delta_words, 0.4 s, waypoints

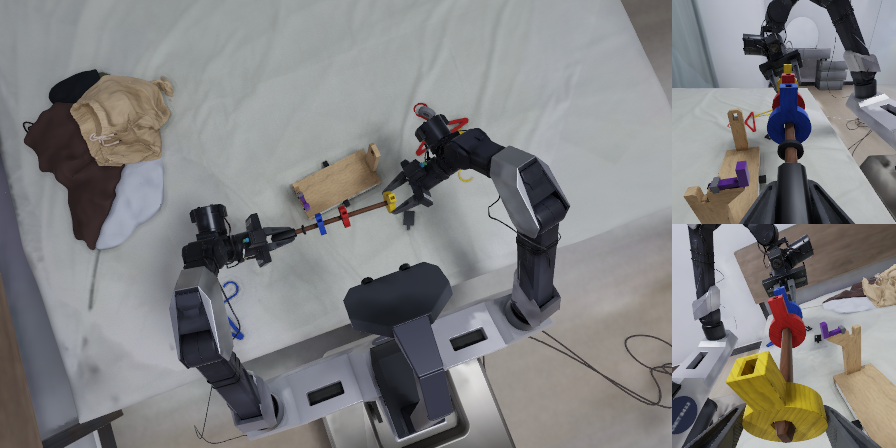R 130 1036 211, -74 50 -45, -31 34 89, 52. L -113 1043 132, 84 47 27, 31 -1 -95, 20. Camera 1302, 0 99 15, 100 0 0

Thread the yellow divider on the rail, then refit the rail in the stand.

R left 34 down 1 near 12 tipright 1 close 40 L up 1 away 1 tipaway 1 close 20
